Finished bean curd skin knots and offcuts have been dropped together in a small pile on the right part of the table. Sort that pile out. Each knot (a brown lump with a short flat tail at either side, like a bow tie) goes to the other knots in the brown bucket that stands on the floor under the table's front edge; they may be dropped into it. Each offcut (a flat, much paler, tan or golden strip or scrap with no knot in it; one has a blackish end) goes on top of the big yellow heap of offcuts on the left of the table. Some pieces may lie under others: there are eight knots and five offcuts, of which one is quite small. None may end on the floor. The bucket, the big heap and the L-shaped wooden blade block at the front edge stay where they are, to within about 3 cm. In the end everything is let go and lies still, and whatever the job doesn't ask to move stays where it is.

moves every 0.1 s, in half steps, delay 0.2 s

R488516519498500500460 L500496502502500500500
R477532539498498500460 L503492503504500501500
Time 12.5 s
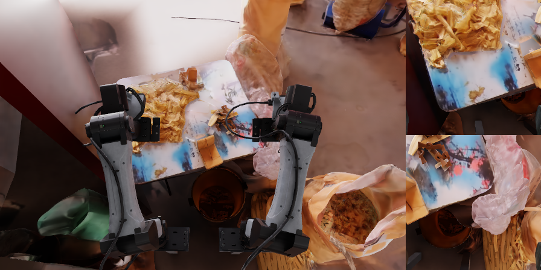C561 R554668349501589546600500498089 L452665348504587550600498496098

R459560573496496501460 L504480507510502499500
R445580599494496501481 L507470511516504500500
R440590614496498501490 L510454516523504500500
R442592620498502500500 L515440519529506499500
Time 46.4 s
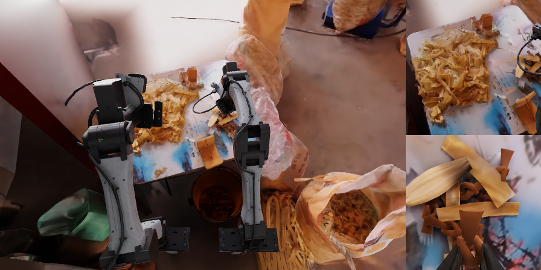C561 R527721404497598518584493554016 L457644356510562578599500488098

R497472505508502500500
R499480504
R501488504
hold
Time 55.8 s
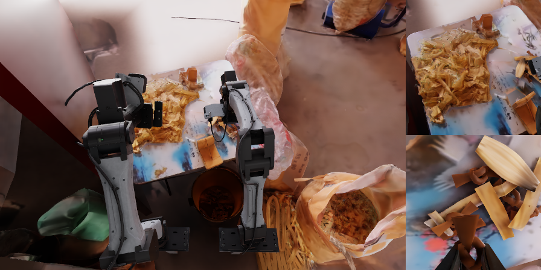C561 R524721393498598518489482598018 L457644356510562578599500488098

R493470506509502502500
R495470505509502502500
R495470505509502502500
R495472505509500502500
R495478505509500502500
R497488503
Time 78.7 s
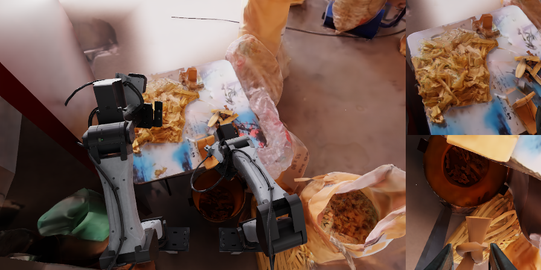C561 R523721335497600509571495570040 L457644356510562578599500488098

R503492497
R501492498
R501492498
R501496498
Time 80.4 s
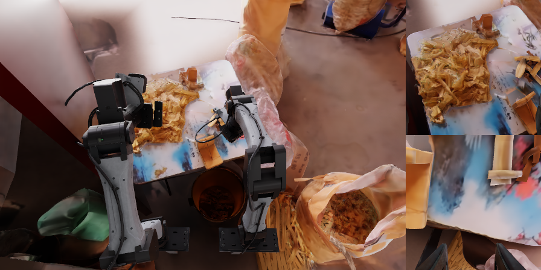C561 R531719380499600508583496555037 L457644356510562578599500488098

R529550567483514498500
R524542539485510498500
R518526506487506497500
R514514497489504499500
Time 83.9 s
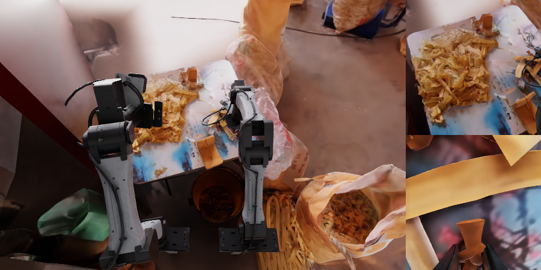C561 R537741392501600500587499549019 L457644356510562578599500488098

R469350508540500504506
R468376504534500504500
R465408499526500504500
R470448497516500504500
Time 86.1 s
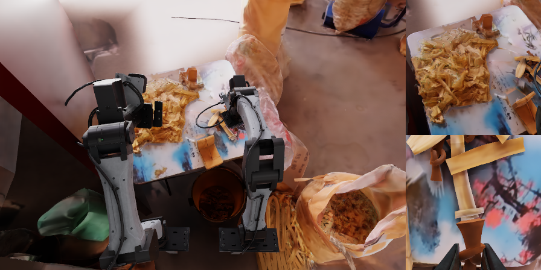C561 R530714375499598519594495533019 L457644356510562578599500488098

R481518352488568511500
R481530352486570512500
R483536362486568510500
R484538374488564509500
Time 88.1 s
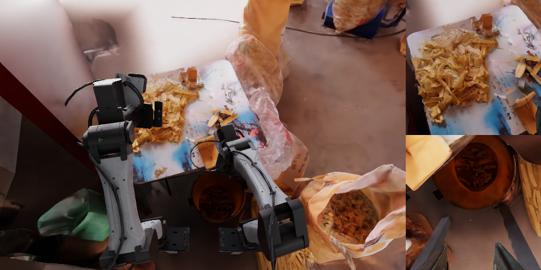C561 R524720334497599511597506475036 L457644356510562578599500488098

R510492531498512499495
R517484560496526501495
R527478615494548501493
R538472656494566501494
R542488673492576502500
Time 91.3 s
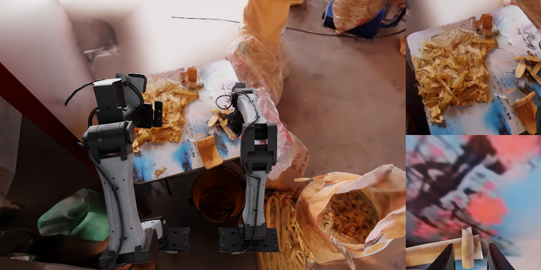C561 R538738383501600498551497414026 L457644356510562578599500488098

R500522500
R500520498500500500495
R501520496498500500495
R501518496498500500493
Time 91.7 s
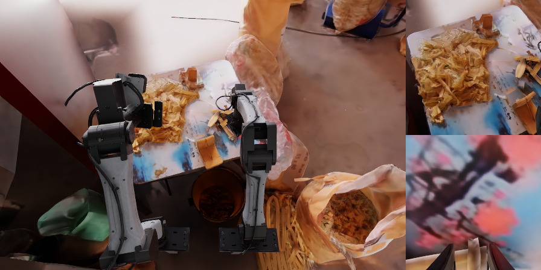C561 R538739385501600500551499414023 L457644356510562578599500488098

R500518494498500500493
R500514494498500500493
R500508498498500500493
R499480502504500501494
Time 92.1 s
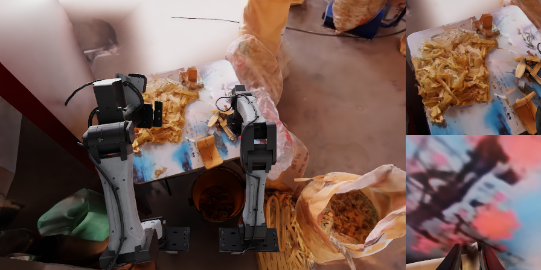C561 R538741384501600499551498414015 L457644356510562578599500488098

R497456503511500501495
R484420508519500503495
R472382513528500505495
R453358525534500506495
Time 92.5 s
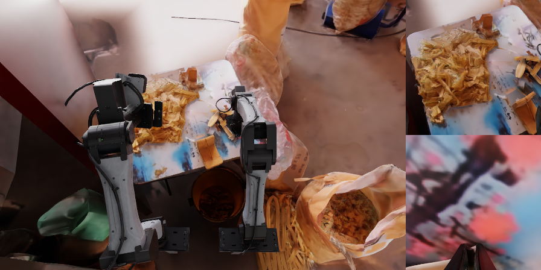C561 R538739384500600500550500413009 L457644356510562578599500488098

R435354527536500505506
R432384524530498505500
R439410520524498504500
R466436511515500502500
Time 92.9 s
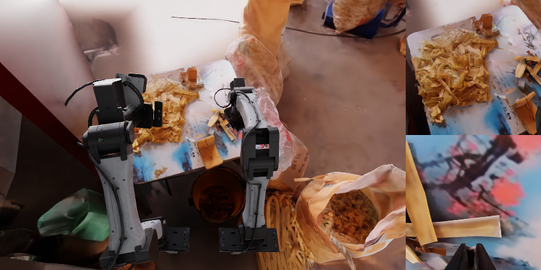C561 R531725388499599514550513414009 L457644356510562578599500488098

R483448506513502501500
R489452505511500501500
R491454504511500501500
R491454504511498501500
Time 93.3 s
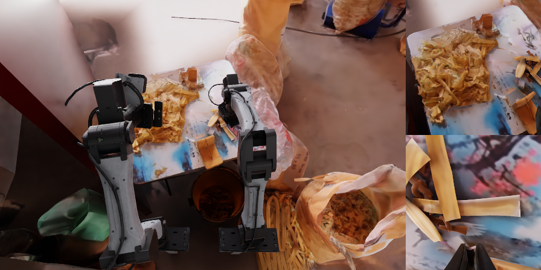C561 R528723388498599516549515414009 L457644356510562578599500488098

R491454504511498501500
R491458504510498499500
R491468504508498500500
R494484501
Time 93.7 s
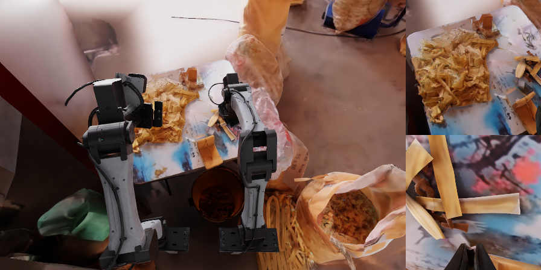C561 R527719389498598519549518415009 L457644356510562578599500488098

hold
R504508499
R504508501
R504508501
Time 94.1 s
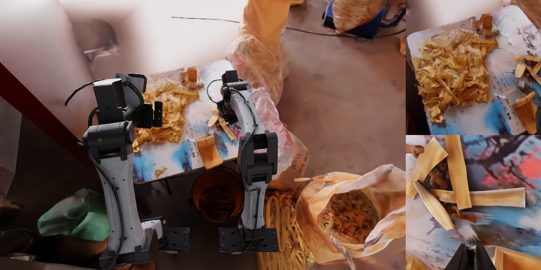C561 R526716389497598521550520416009 L457644356510562578599500488098

R504506501
R504506501
R502506501
R502506501
R502506500
R502506500
R502506500
R502506500
R502506500
R500506498
R500506498
R500506500
R479502514502498501500
R456500530509496504500
R411492556518492508500
R371482576527488510500
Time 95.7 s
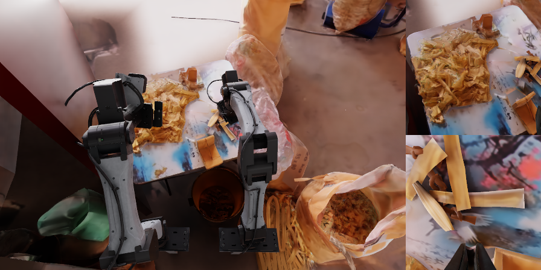C561 R526717390498598521550519416009 L457644356510562578599500488098

R344476583533488514500
R337476581533488516500
R340482568532490519500
R338482562530492521500
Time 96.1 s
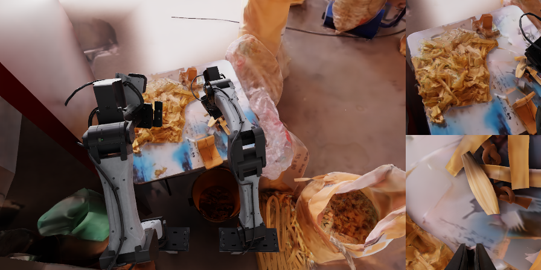C561 R504716400491594532556531423009 L457644356510562578599500488098

R335486550529492524500
R329486544527490524500
R326494530525490525500
R324500522523490525500
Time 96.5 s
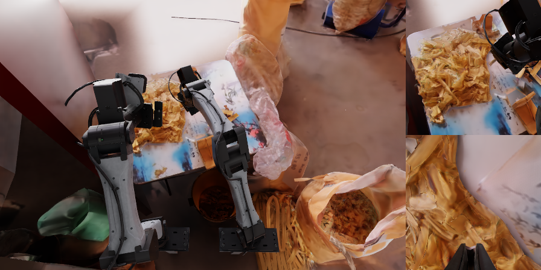C561 R475716408479588543558547433009 L457644356510562578599500488098

R343518509518490522500
R361528507513492519500
R406530505508496515500
R439522511507498511500
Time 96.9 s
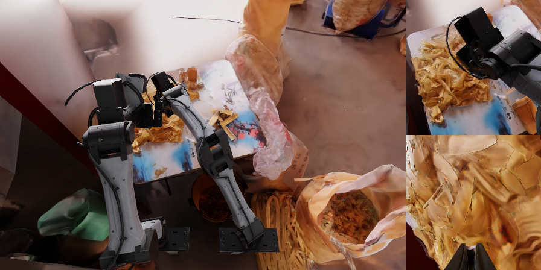C561 R454721408470584546558554439009 L457644356510562578599500488098

R470506512506500509518
R481488513508502508518
R484488510506500507512
R490496502
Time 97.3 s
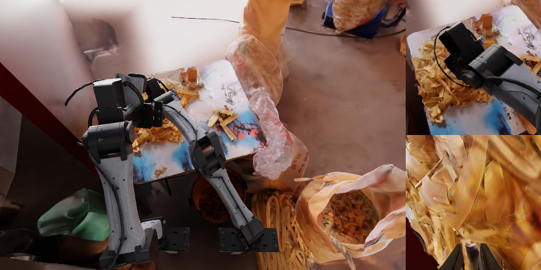C561 R447725409467582547556557441025 L457644356510562578599500488098

R490496502
R490496502
R490496502
R490496502
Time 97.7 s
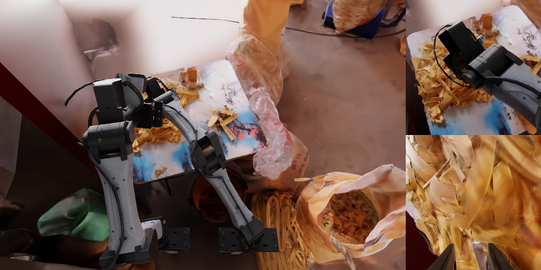C561 R447725409467582548556558440026 L457644356510562578599500488098

R490498502
R492498500
R492496500
R494496500
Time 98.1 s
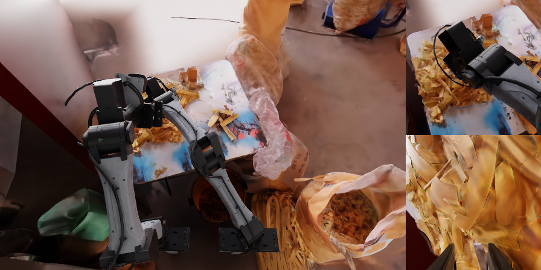C561 R447725409466581548556558441026 L457644356510562578599500488098

R496498499
hold
hold
hold
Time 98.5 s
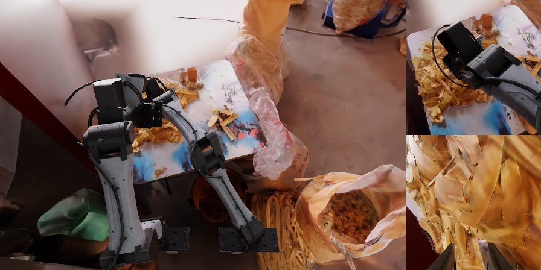C561 R446724409466581548556559441026 L457644356510562578599500488098

R513476501502500501500
R526452504504502501500
R580442515502504493500
R632428524500506485500
R680434526494508477500
R705444526489508472500
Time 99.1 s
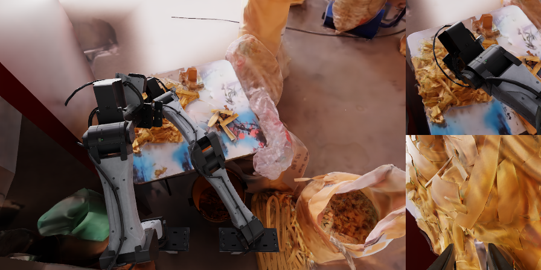C561 R451724410468582547557557440026 L457644356510562578599500488098

R708472505481504468512
R696494483473500466512
R687502465467498469507
R683502455465496470500
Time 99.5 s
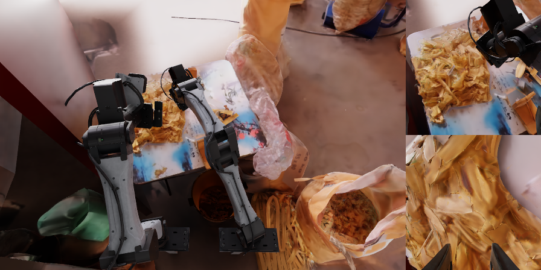C561 R486722416484590541558542431037 L457644356510562578599500488098

R680500444463496474500
R682502437459496477500
R666502431458496482500
R649506427459494484500
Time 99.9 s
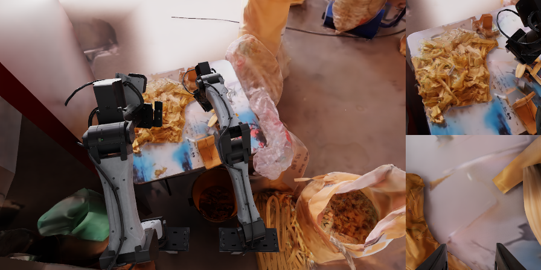C561 R510726412494596526561524424037 L457644356510562578599500488098

R604512432464492489500
R571520438467492492500
R535518452474492494500
R519514462481492497500
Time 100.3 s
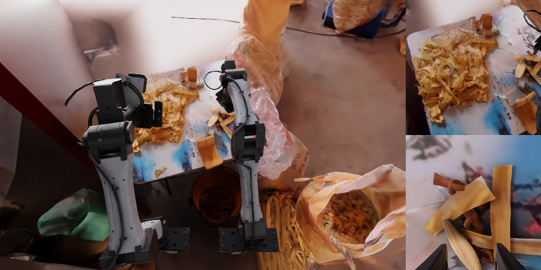C561 R529726407499599514561512421037 L457644356510562578599500488098

R515506471485496498500
R514502474489496497500
R512500476489498499500
R512502476489498499500
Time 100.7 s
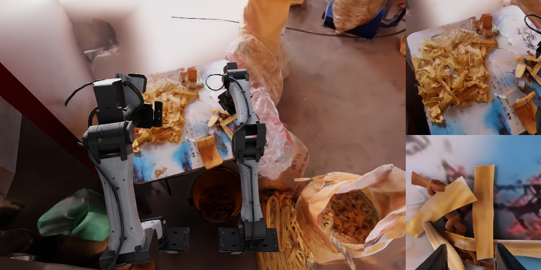C561 R530727405499599510562508422037 L457644356510562578599500488098

R511502479491498498500
R508502483493500498500
R508500490
R507494496
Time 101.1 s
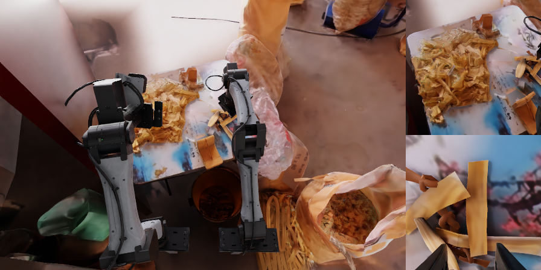C561 R530728402500600506564505423037 L457644356510562578599500488098

R504492501
R503492503
R501492504
R501492504
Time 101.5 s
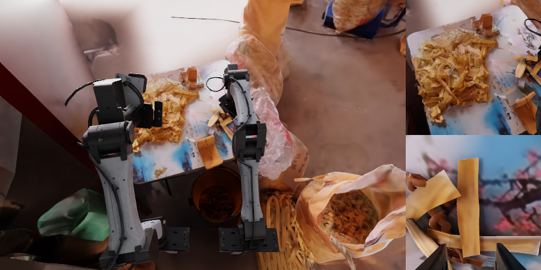C561 R531728401500600504563503423037 L457644356510562578599500488098

R501492504
R501492504
R499492504
R499492504
R499492504
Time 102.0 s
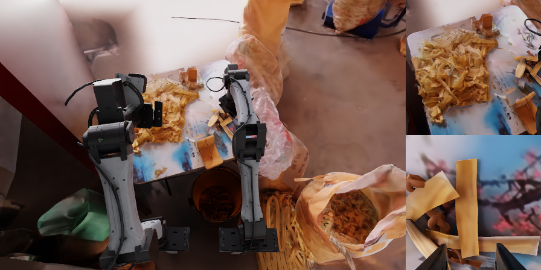C561 R531728401500600504563503423037 L457644356510562578599500488098

R499494502
hold
hold
R498512500496500501500
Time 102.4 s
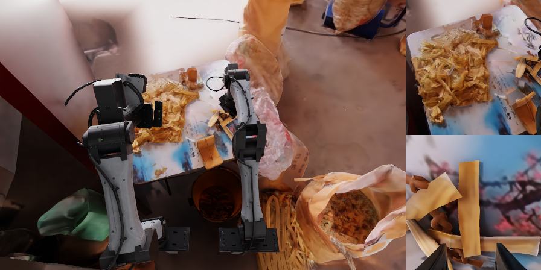C561 R531728402500600505563504423037 L457644356510562578599500488098

R497526503492500500500
R495554503490500501500
R493594498484500500500
R496612484477500500500
R496604493481500499500
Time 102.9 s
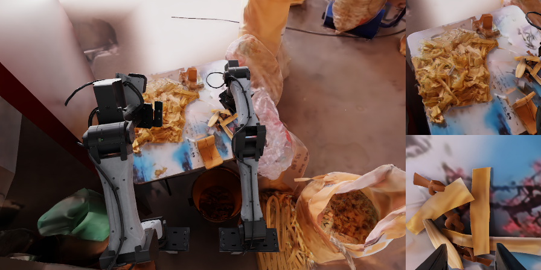C561 R531727404500600507563505423037 L457644356510562578599500488098

R497582497487500499500
R497566497492500500500
R498550499
R498542499
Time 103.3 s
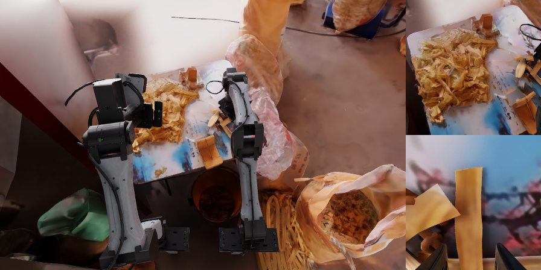C561 R531737403501600501563500423037 L457644356510562578599500488098

R497526503498500500495
R498524500498500500495
R498524499496500501493
R498524499496500501493
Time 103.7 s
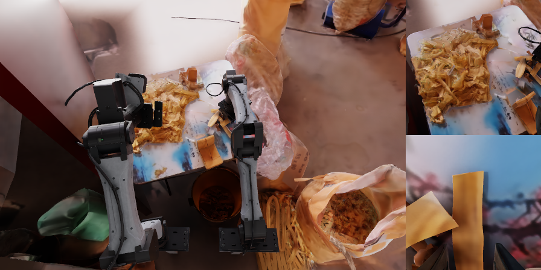C561 R531739403501600500563500423032 L457644356510562578599500488098

R497524497496500501493
R497522497496500501493
R497502495500500502493
R497476495507500502493
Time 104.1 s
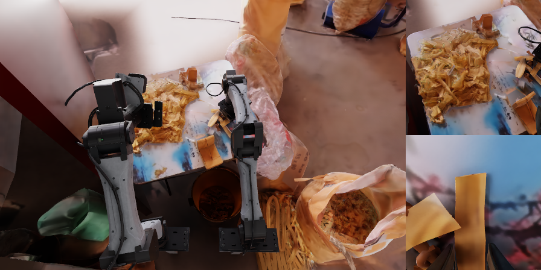C561 R531740403501600500563500423022 L457644356510562578599500488098

R488432495516500504493
R480396493524500504493
R464368497533500506493
R447348501539500507494
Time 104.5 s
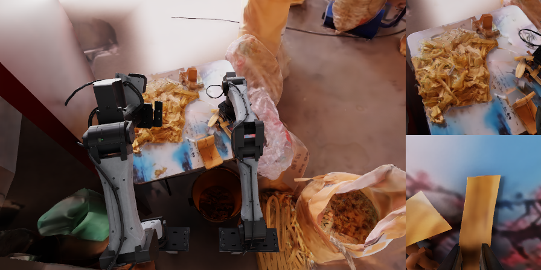C561 R531739400501600500563500423014 L457644356510562578599500488098

R444366506537500507495
R449400503531500507495
R471442501518502506495
R486466502511502503500
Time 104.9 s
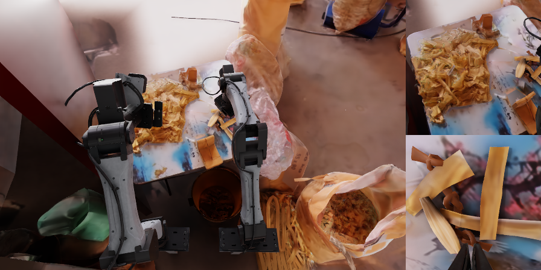C561 R524721400498599516564513424000 L457644356510562578599500488098

R493470504509502502500
R493470504509502502500
R494470501509502502506
R494470501509500502500
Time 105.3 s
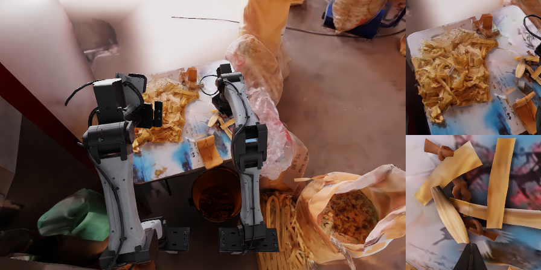C561 R523721399498599517563514424000 L457644356510562578599500488098

R494470501507500502500
R493470504507500502500
R495480503
R495488503
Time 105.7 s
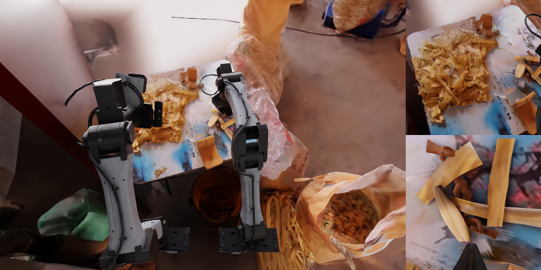C561 R523719399498598519563516424000 L457644356510562578599500488098

R497492503
R499494502
R500496500
hold
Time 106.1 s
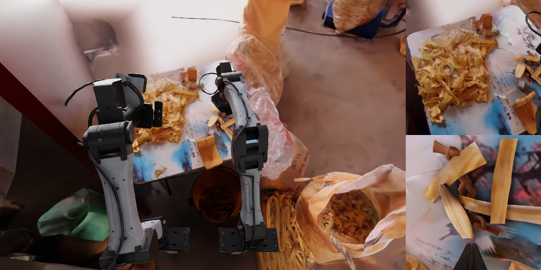C561 R522718400498598520563517424000 L457644356510562578599500488098

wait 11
R523508500493502498540
R546512501485506498540
R563540503476510496524
R576586497464512495500
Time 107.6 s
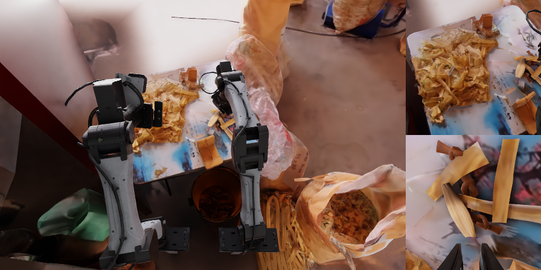C561 R523715400497598521562518424039 L457644356510562578599500488098

R560616485457508494500
R537614474457504494500
R516576475470500495500
R506544482481498497500
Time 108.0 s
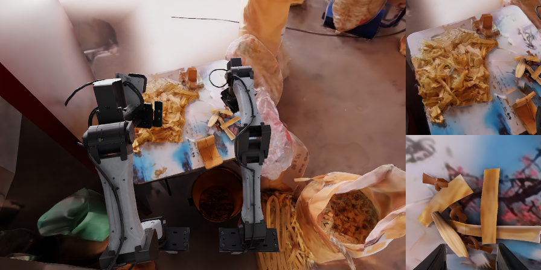C561 R533723402499600510556509418039 L457644356510562578599500488098

R505530486487498497500
R506534490489498499500
R506542490487498497500
R506542490487498497500
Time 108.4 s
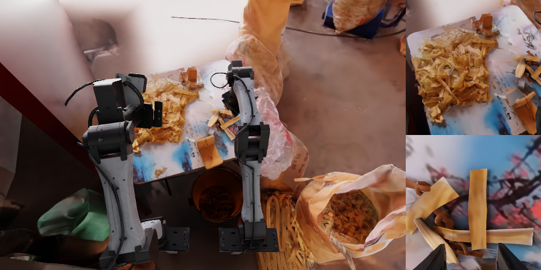C561 R533723401500600508556506418039 L457644356510562578599500488098

R504540491487498497500
R504528493491498498500
R503508497
R504494501
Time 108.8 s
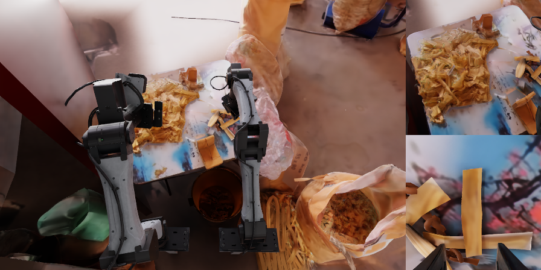C561 R533729400500600501557501418039 L457644356510562578599500488098

R502492501
R502492501
R500492502
R500494502
R500494502
R500494502
R500494502
R500494502
R500494502
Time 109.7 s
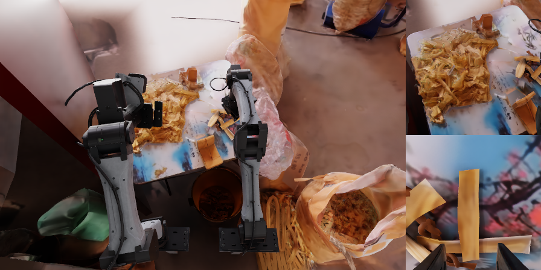C561 R534729400501600501558500418039 L457644356510562578599500488098

R500494500
R500494500
R500494500
R500494500
R500494500
R500496500
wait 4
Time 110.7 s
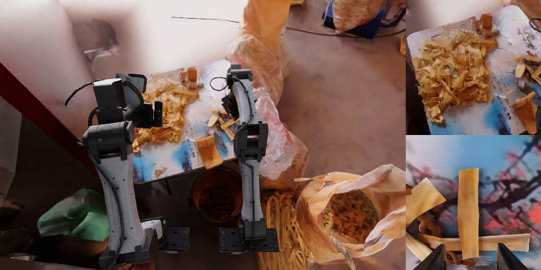C561 R534728400500600502558501418039 L457644356510562578599500488098

R499514502498502500500
R497526503496504501500
R495550503494506500500
R495572503492508500500
R496586501492508500500
